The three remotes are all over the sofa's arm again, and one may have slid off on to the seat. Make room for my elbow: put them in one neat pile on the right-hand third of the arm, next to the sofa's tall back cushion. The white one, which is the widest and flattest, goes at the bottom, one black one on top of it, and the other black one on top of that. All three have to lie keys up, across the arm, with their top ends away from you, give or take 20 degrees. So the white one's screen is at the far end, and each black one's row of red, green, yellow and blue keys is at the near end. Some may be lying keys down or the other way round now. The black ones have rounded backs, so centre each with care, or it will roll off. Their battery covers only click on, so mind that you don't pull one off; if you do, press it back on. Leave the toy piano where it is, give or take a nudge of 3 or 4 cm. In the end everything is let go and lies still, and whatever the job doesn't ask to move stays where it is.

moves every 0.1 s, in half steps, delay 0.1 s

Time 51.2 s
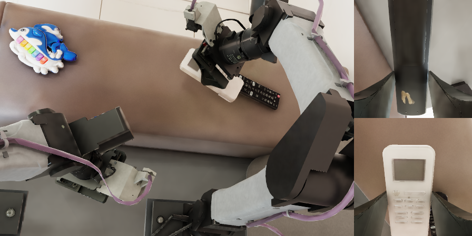C568 R565654325465593515550504586059 L503672268538591482462498408045

R583484494503536497490 L536420549499488460490
R583484496502536495490 L538430554496490453490
R583484501502536495490 L543436555497492448490
R584486504504536494490 L545438556500494445490
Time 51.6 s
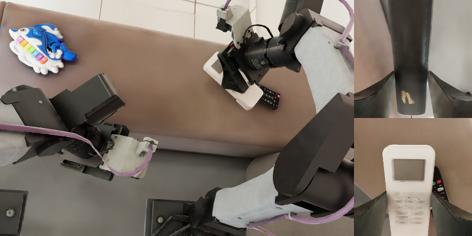C568 R578653324469592522566505575059 L508662278556582487472504404045

R585492502502536495490 L541440551500496445490
R587500501501536496490 L536444547498500446490
R589502505501536496490 L532452542497502448490
R589502505501536496490 L527462535496504453490
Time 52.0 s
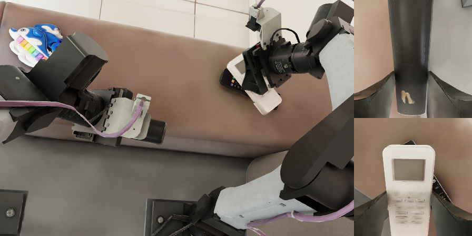C568 R591653324473592528579504561059 L516652292579561496482517403045

R589502505501536496490 L526472531493506456490
R589504505500538494490 L523476530492508458490
R588504503500538494490 L524476532492508460490
R588506503499538496490 L523476530495510461490
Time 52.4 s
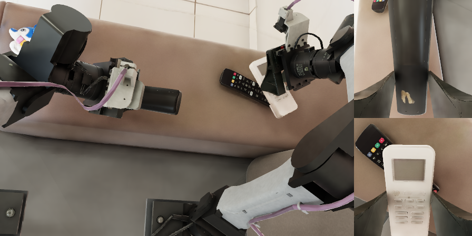C568 R605654325479592533589504545059 L523644304593536499488530405045

R590506502499538496490 L521478531494510466490
R590508502499538496490 L519482531496512470490
R587510501500538494490 L521480537496512472490
R587512501500538494490 L526472544501512472490
